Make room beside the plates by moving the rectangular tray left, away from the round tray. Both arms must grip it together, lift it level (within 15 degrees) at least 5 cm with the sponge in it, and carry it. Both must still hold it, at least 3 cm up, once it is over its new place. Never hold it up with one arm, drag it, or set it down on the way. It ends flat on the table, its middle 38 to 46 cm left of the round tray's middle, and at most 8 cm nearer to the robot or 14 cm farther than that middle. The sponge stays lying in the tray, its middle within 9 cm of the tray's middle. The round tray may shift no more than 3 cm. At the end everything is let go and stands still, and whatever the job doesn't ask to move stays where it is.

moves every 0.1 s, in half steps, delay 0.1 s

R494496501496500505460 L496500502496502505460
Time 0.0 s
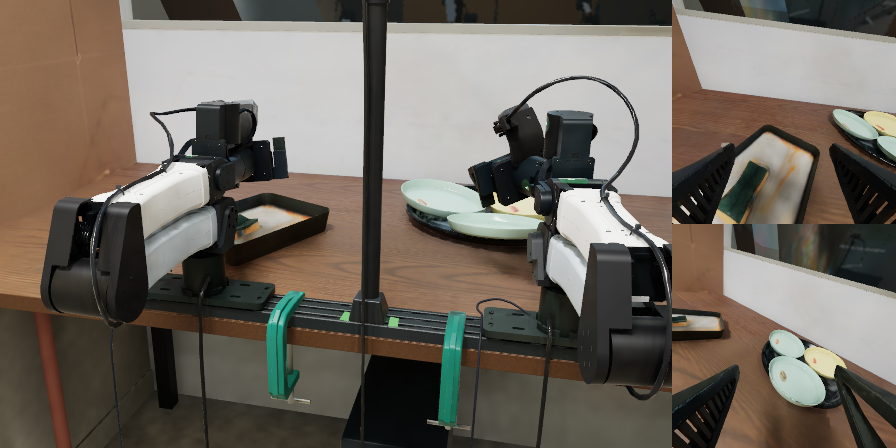C519 R563563499476504597592470524095 L465567528519511598598489483094

R486494503490502512460 L496500505492502506460
R474486507482504521468 L491498509486506512469
R471466508479510529487 L491484509483510515487
R464446517474518536494 L489468514481516519494
R459442526468526543500 L493458517479524520500
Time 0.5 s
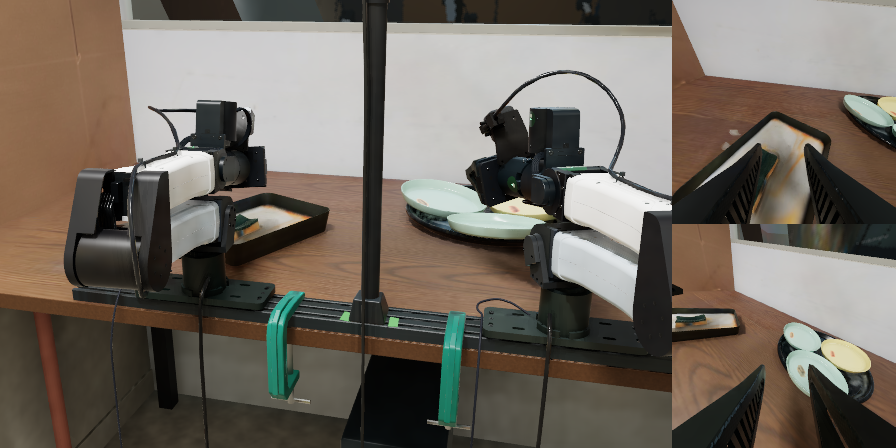C519 R555565499470517594593482533043 L461573529516526595599493486043

R452450534463532546500 L491462522474528520500
R450454539461538547500 L493464526476534519500
R440458545461542547500 L492466531478538518500
R430458548462544549500 L489468535479538516500
R414464551462546549500 L484472540480540513500
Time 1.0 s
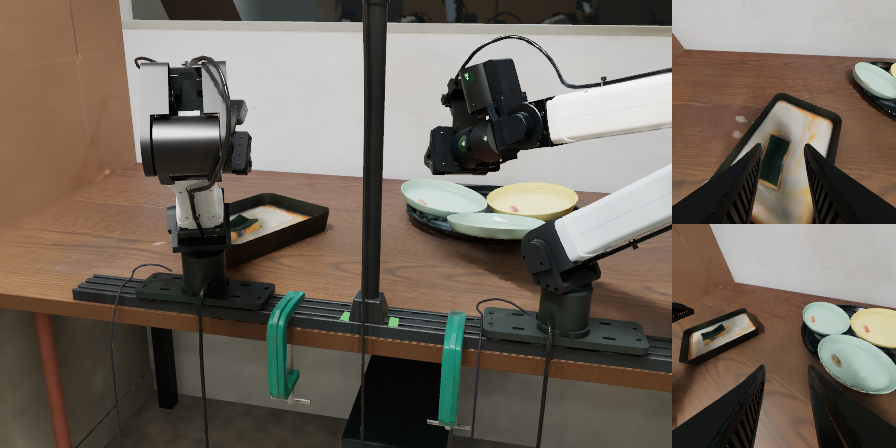C519 R539564504473542587596511525043 L455574533522555581597497476043

R401468552462548549500 L478472545480540510500
R385480553464548548500 L471478549481540507500
R374484552467550549500 L469482552483540507500
R365500548466550547500 L465488554486540503500
R358510544467550544500 L462494558487538500500
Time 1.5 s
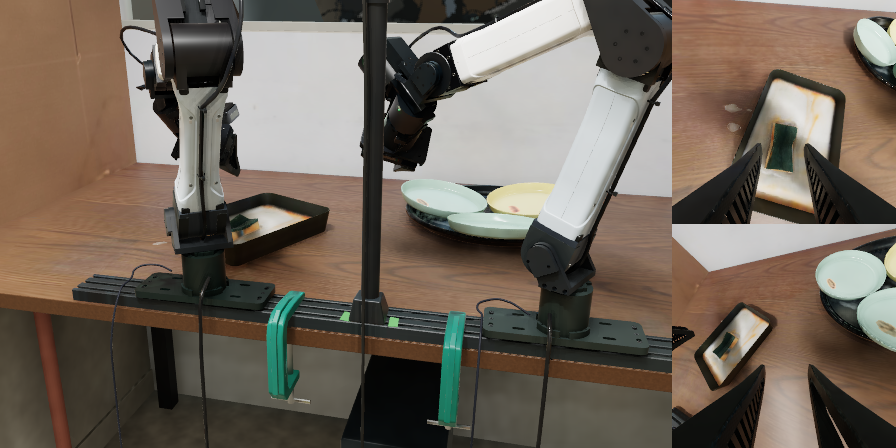C519 R516568512483567573595531494043 L449578538535576555591486460043

R357522538468550543500 L461506559487536498500
R355534533469548541500 L459512560487536496500
R369542521472544537500 L463518555490532494500
R379548511475540533500 L466520551494528492500
R405542504482536530500 L476516541498522492500
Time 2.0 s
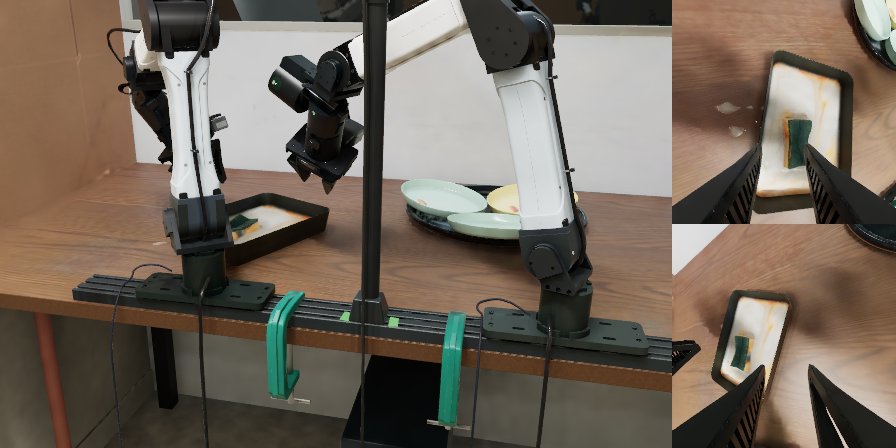C519 R489580518490581557583539460043 L442585546549583529580471448043

R420536501486530525500 L480514540501518493500
R444524500490524521500 L487506531503514494500
R455514501493518517500 L489502531503510494500
R470500502498512513500 L491494525506506495500
R475492504500506509500 L492490524510502497500
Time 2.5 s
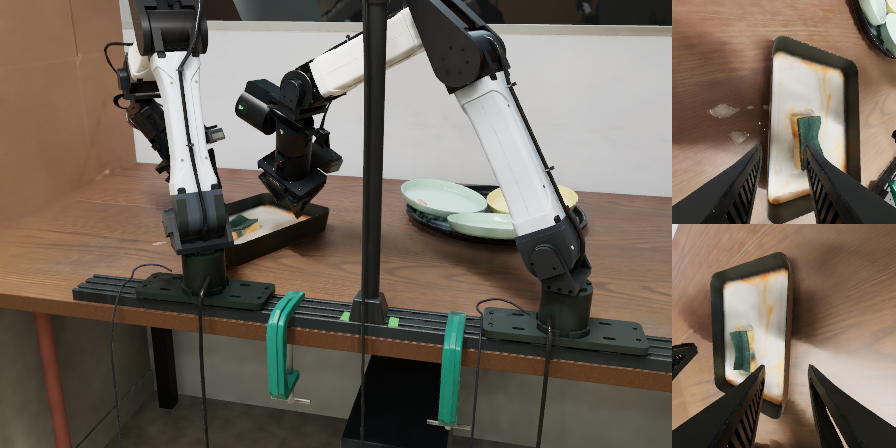C519 R479589517490586550571541443043 L440591548554582517573464442043

R479490504503504505500 L493488522510500497500
R482490505 L494486519508500498500
R482492505 L494486519507500496500
R482492505 L493488522508500498500
R487492505 L495490516507500496500
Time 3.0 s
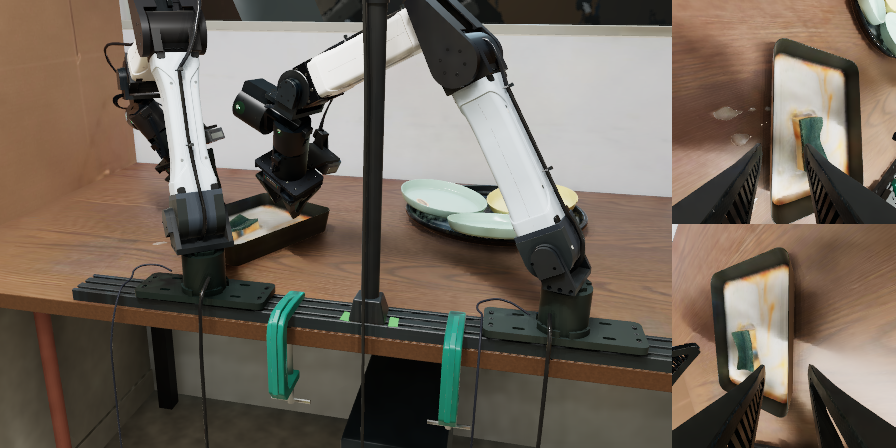C519 R477588517489586550569543442043 L439590550554582518573465441043

R495494503 L498496510
R500496504 L498498505
R502498504
hold
hold
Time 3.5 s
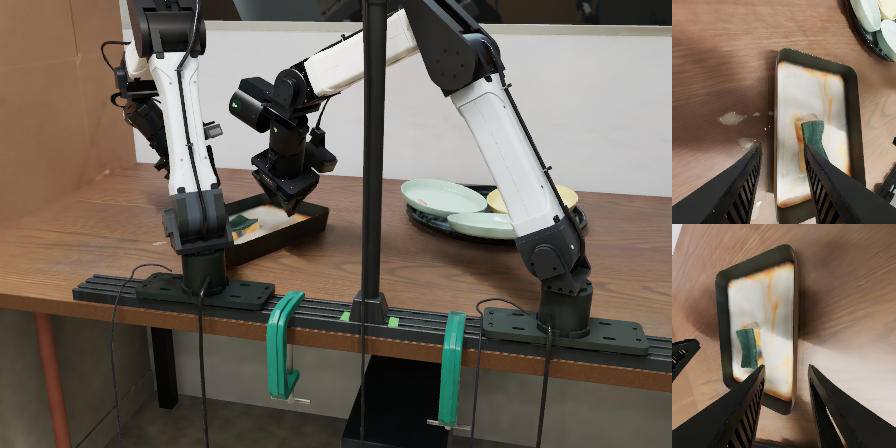C519 R476588517489585551569544442043 L439589551556580520572465440043

hold
hold
hold
R497512504 L504512503
R497524506 L508522507
R495540512 L516538510
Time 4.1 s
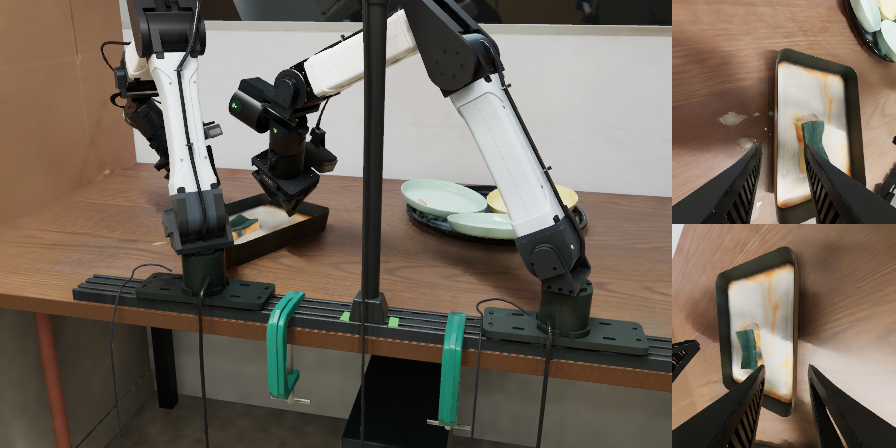C519 R476588518489585551569544442043 L439589552556580521572465440043

R498550517500498500500 L524552508497498499500
R505560518 L536562499492498497500
R512570514495496496500 L546568492488498495500
R519570510495496494500 L542562490488498495500
R523566510494498492500 L538554487488498495500
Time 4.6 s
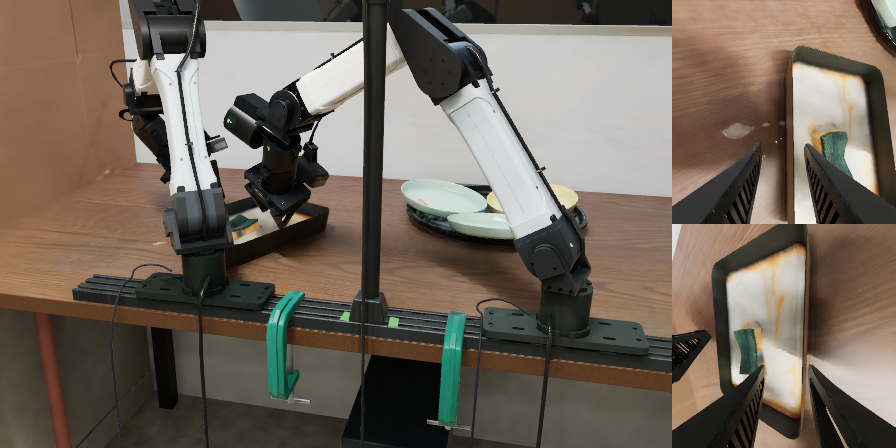C519 R472595521486583553567548443043 L440598556554581524573469439043

R524552508495498494500 L533540485489498497500
R521542505493498495500 L529532487492498497500
R521532501493496495500 L524524485492500497500
R521528501494496497500 L520520483492500497500
R518524500495496496500 L520518483492500497500
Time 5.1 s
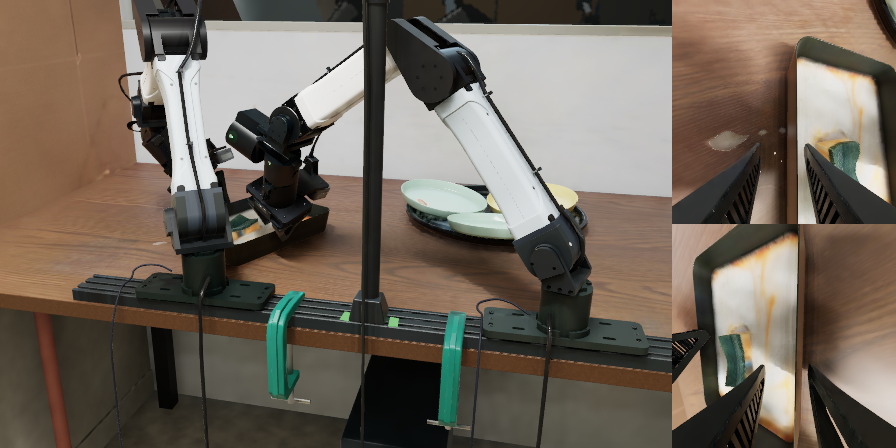C519 R472601522487584553568546443043 L443603557554581523574468441043

R520524499495498496500 L520516483492500497500
R521524496494498497500 L520516483492500497500
R521524496494498497500 L519516484494500497500
R515516499495498496500 L513512486
R507506501 L507506492
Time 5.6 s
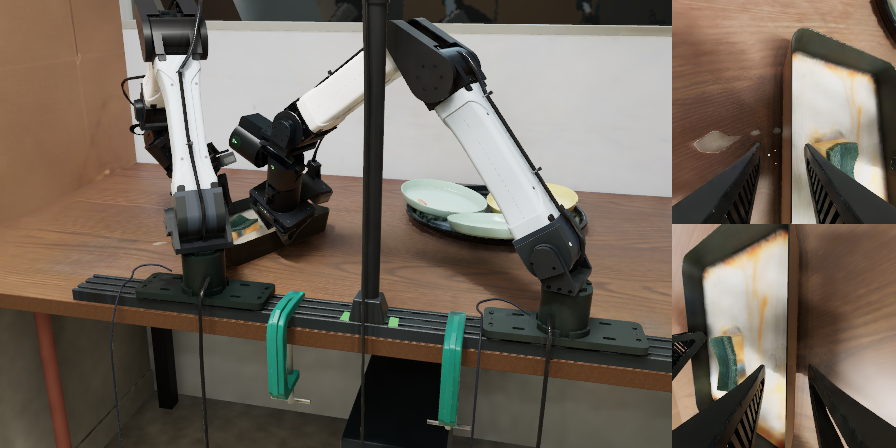C519 R474603522488585552569545443043 L444604555555581521573465442043

L504502498
hold
hold
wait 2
R502502499500500500494 L500500500500500500494
R502502499500500500494 L500500500500500500494
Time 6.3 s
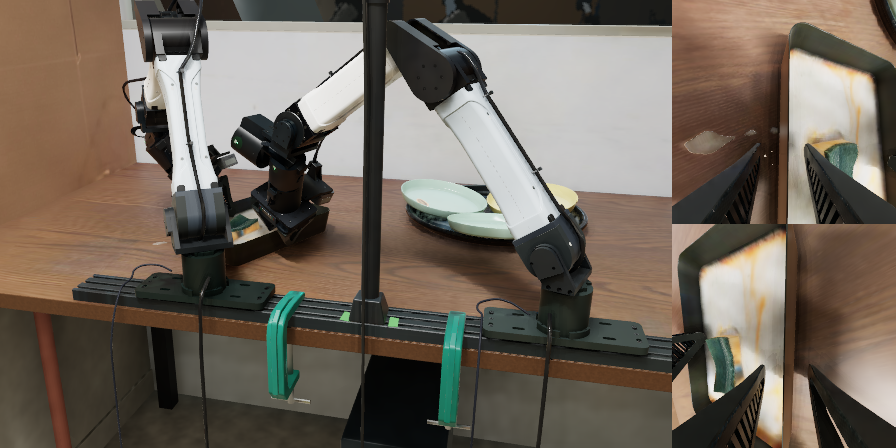C519 R475603522488585551570544443041 L445605555556580521573464442041

R502500499500500500489 L500500500500500500489
R498496501501500502489 L500500500500500500489
R498496501501500502489 L500500500500500500489
R498496501501500502489 L500500500500500500489
R498496501501500502489 L500500500500500500489
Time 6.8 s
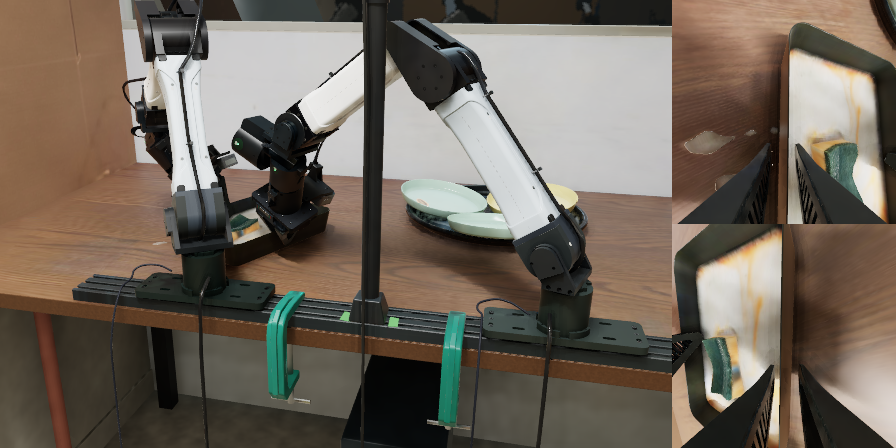C519 R475604522488585551570543443022 L445605555556580521573464442022

R498496501500500500490 L500500500500500500490
R500496500500500500492 L500500500500500500492
R498496501500500500494 L500500500500500500494
R502498499500500500495 L500500500501500502495
R502498499500502500495 L500500500499500503495
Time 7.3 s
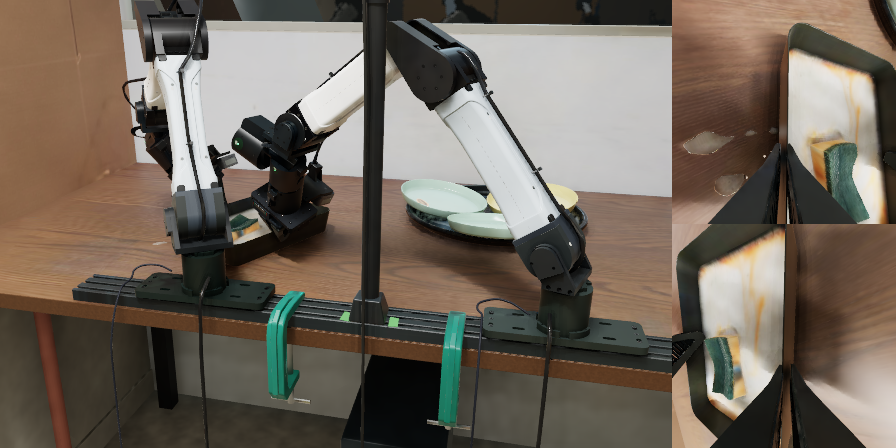C519 R475604522488585551570544444007 L445605554556580521573465441006

R502498499498502501495 L499500498498498501495
R502498499500502500504 L500500500497496499504
hold
L500500500496496500500
L500500500496496500500
L500500500496496500500
R501490502 L498494501496494500500
R500484504 L497486504496494500500
R498472505 L497474504496494500500
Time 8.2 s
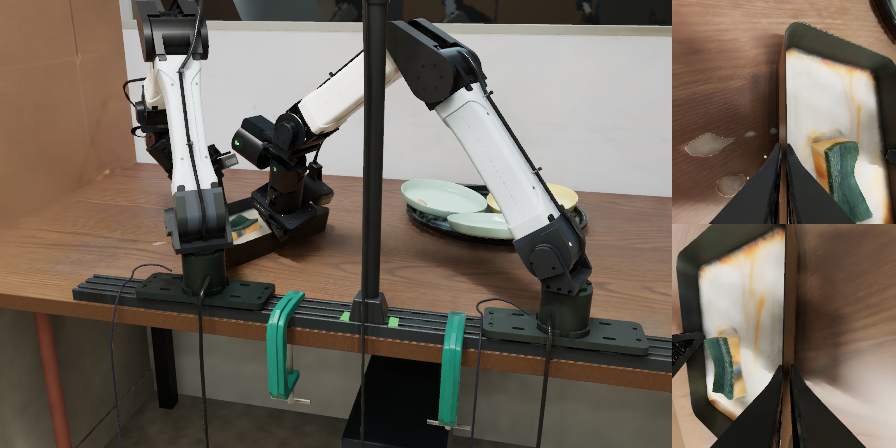C519 R475604522488585551570544443007 L445605555556580521572466439006

R496460505 L497464506497494499500
R492436506 L493440508498492501500
R489412510504502507500 L489416513498492501500
R488396511508502507500 L488396515503492501500
R489386517513502507500 L490382521509492500500
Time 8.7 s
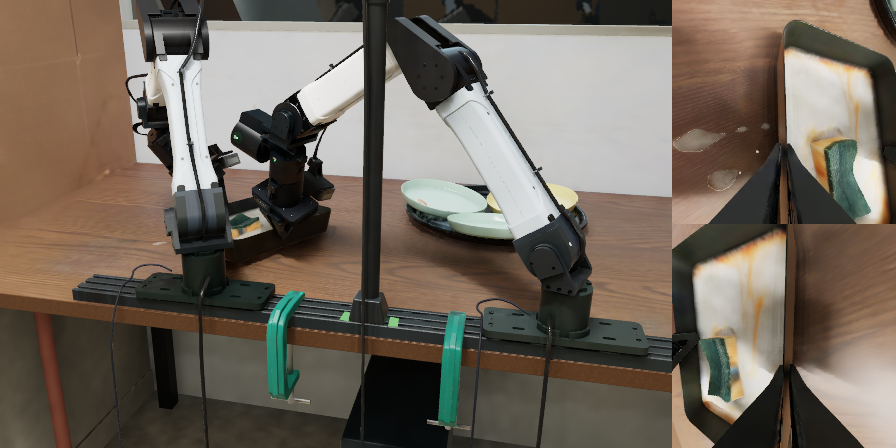C519 R476601520490589545571538441006 L446603552556582514571462440006

R490392521517502507500 L491384527515490499500
R491400522519502506500 L491392527517490498500
R495418521518502504500 L493412526517492498500
R495428521518502504500 L498424526514492497500
R495434521518502504500 L498430526514492497500
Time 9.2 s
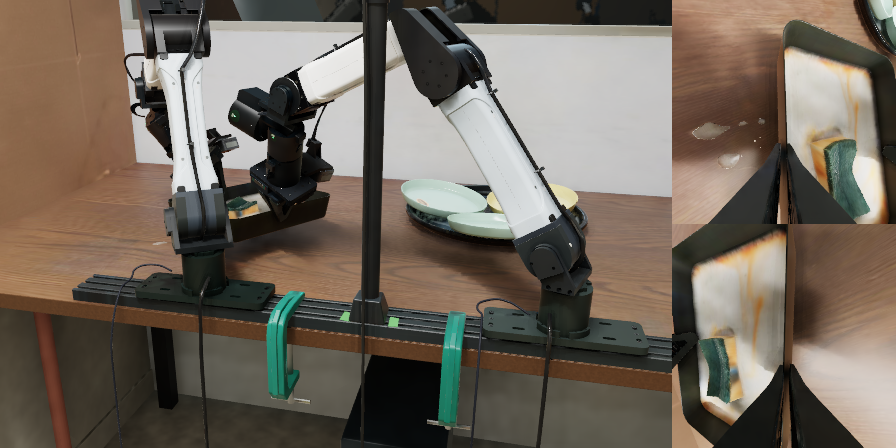C519 R475593520490589544571538440006 L445595552555583513571462441006

R495434521519502506500 L498430526516492496500
R495436521519502506500 L495430525516492496500
R497436520516502505500 L495430525514492497500
R496442518516502505500 L499438523514492497500
R498456513513502502500 L500458518511492494500
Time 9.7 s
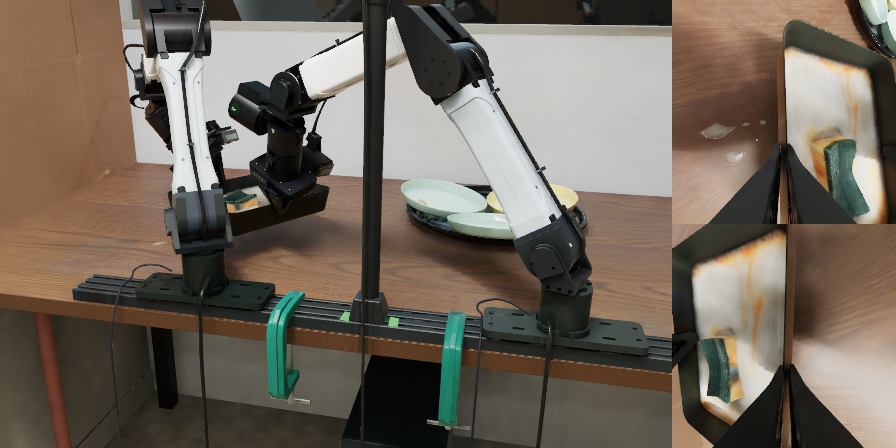C519 R475590521489588547570540441006 L445590553554583516572465440006

R497474506506502503500 L499484512504492495500
R494486501 L497498506500494496500
R493490499501502506500 L496502505498494496500
R493490499501502506500 L497502504499494498500
R493490499 L497502504499494498500
R494492501 L496502502496494497500
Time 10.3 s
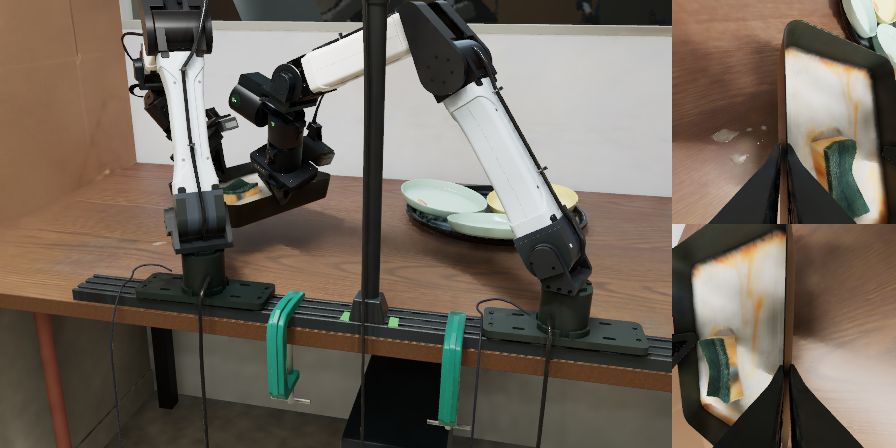C519 R476587522490586551571542443006 L446586554555581520572466439006

R501492520 L503502519
R506492537 L509502538
R511496560 L515504564
R519504576 L524516580
R514518562495500503500 L519526567
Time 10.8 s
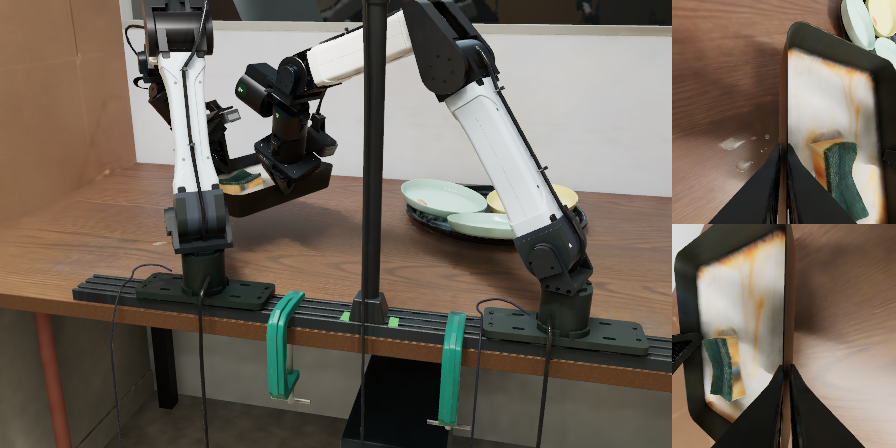C519 R477583529489584553570545444007 L448583561556580522573466441006

R511532564491500500500 L514534567495504503500
R508536568489500501500 L512538570496504505500
R506538560490498503500 L510540562497504506500
R509542561490498503500 L513542563497504506500
R510542567490498503500 L514544570497504506500
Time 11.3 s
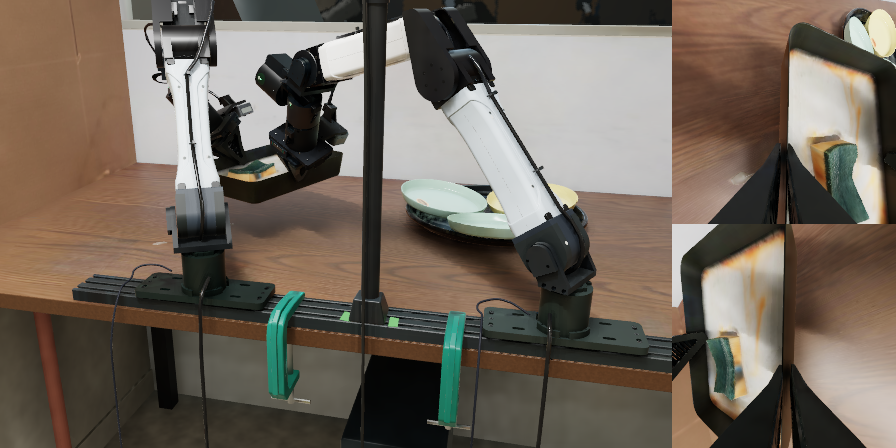C519 R482582543489584554570545444008 L453583576557579522573464442006

R506544560490498503500 L508544563497504506500
R508556559490498503500 L510556562495504507500
R509564561488498504500 L510566562495504507500
R505564554488496504500 L505566554495502507500
R503580537488496504500 L502582539493502508500
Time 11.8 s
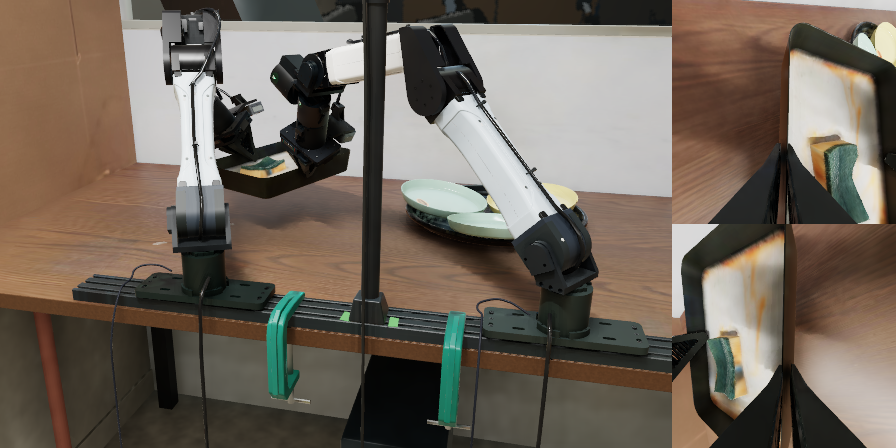C519 R486584557490583555570545444008 L457585590558579522572464441006

R497588524488498504500 L498588526496504509500
R495592521490498503500 L494590523496502509500
R496586513488498504500 L495586516496504509500
R496580509488498504500 L496578509496504509500
R496574505491498505500 L494570505497504511500
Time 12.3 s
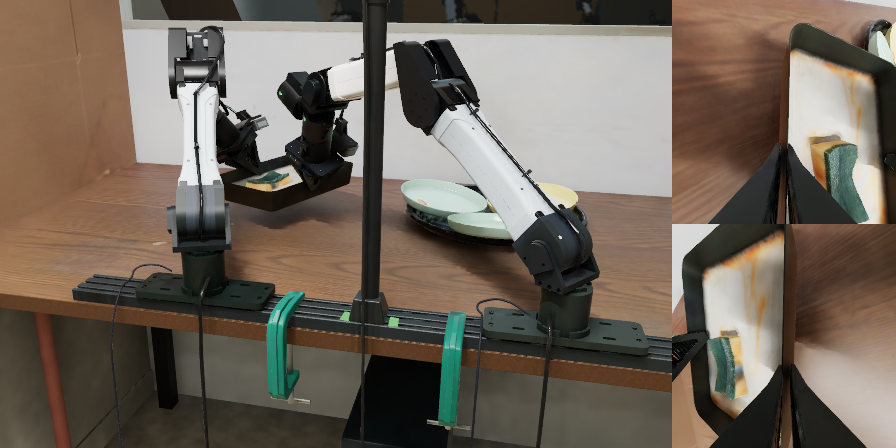C519 R487592562490584554570544444008 L458594595558579521572462442006

R495572503491498505500 L493568504498504510500
R495574496488498504500 L495570498496504509500
R495574491488498504500 L496574493493506508500
R496578488486498503500 L497578490493506508500
R497580486486498503500 L496582488493506508500
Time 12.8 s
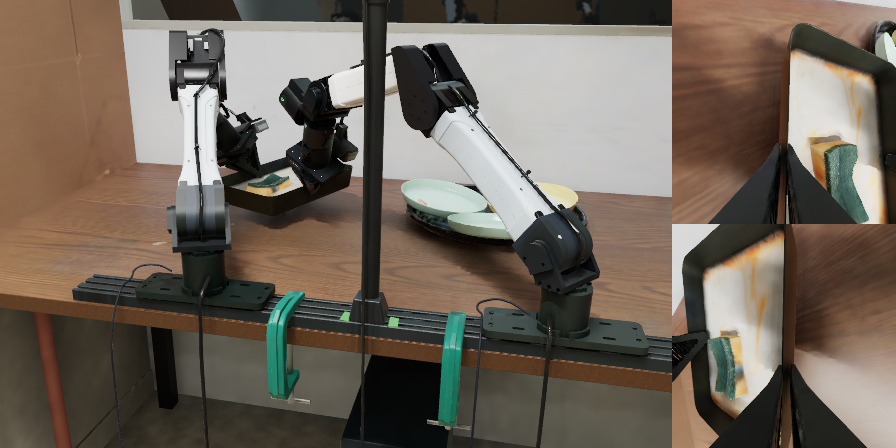C519 R487595565489582555570546445008 L458596597557578524573464442006

R497578486486498503500 L496580488491506509500
R496576484486498503500 L495578487491506509500
R495574482483498502500 L494576485491506509500
R493570483486498503500 L493572486491504509500
R493568483486498503500 L493568486492504511500
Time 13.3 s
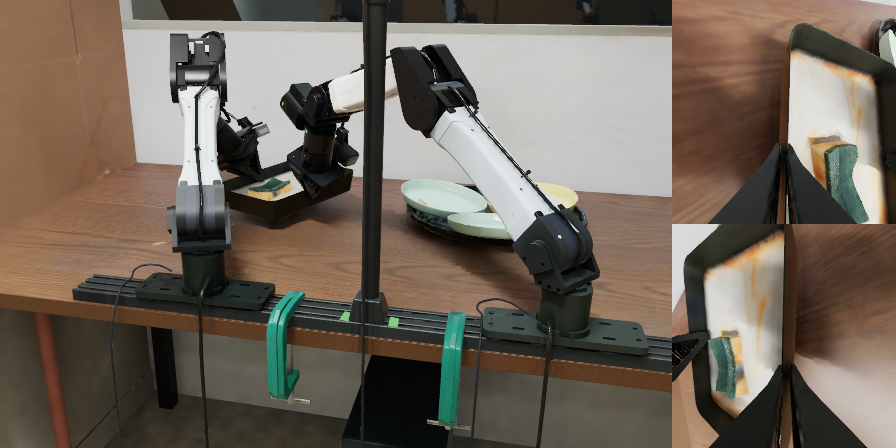C519 R487597565489582556570546445008 L458598597558578523573464442006

R493568483486498503500 L493568486492504511500
R493568483486498503500 L493568483491504509500
R493568483486498503500 L492568484491506509500
R493566483486498503500 L492568484491506509500
R493566483486498503500 L492566484492506511500
R493566483486498503500 L493566486492506511500
R493576483486498503500 L492576484492506511500
R493584483486498503500 L492584484492506511500
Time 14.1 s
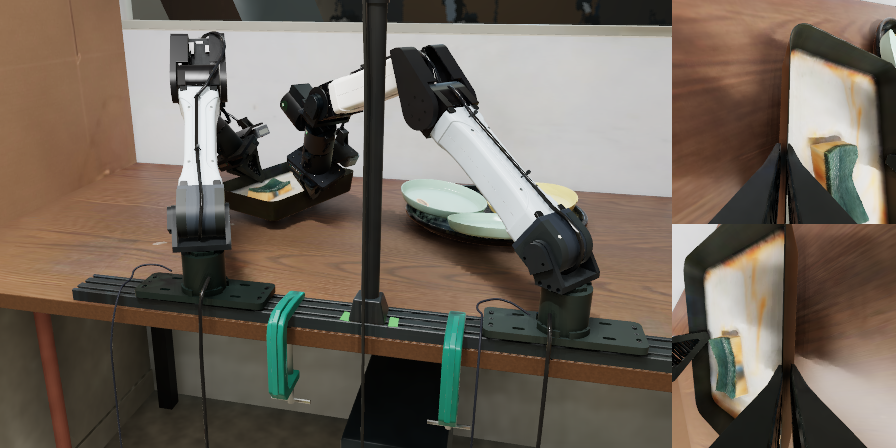C519 R487597565489582556570546445008 L458598598558578524573464442006

R495588482483498502500 L493590483491506509500
R494590480483498502500 L493592481491504509500
R494588480483498502500 L493590481491506509500
R494584480484498504500 L493586481492506511500
R494584480484498504500 L493584481492506511500
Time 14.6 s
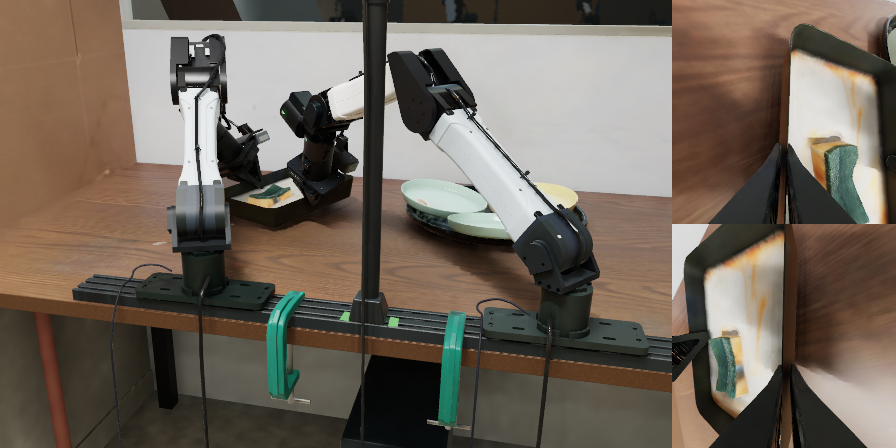C519 R487601565490582556570546445008 L458602598558578524573464442006

R494582480484498504500 L493582481492506511500
R494578480484498504500 L492578480492506511500
R494576480484498504500 L493576479492506511500
R496576479484498504500 L493576479491506509500
R496574479486498503500 L493574479491506509500
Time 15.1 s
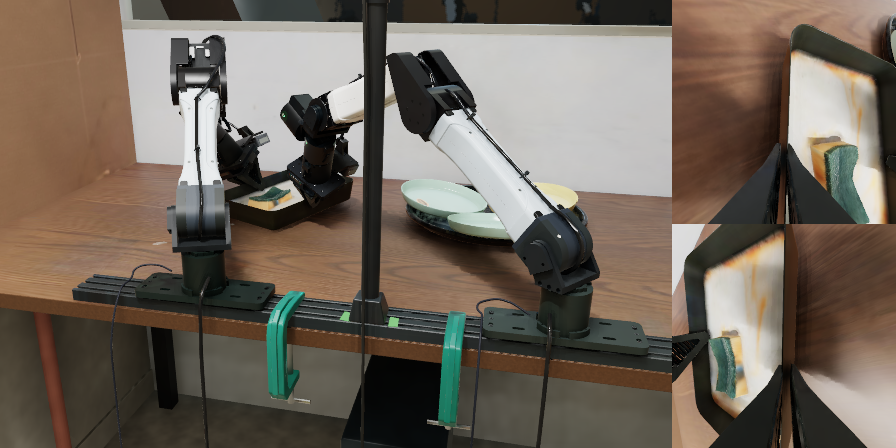C519 R487602566489582556570546445008 L458603598558578524573464442006

R495574478486498503500 L493574479491506509500
R495574478485498501500 L493574479489506510500
R500568478484498499500 L494574476489506510500
R501566479484498499500 L496574475490506507500
R503562480486498498500 L496570475490506507500
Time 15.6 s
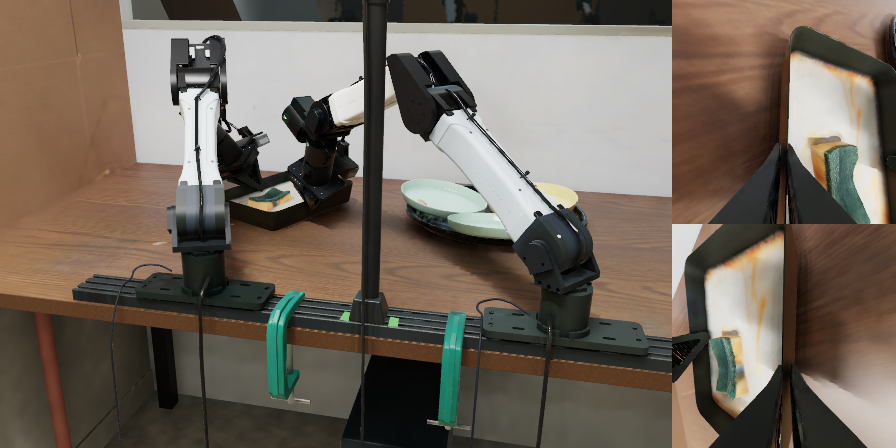C519 R487603566487582555568548445008 L458604599557578525573465441006

R503558480488498495504 L494562476488506508500
R503558480490498494500 L493562474488506508500
R503558480490498494500 L494562476488506508500
R509532486486498489540 L493534490490504512540
R512506492484498486540 L489506506494504514540
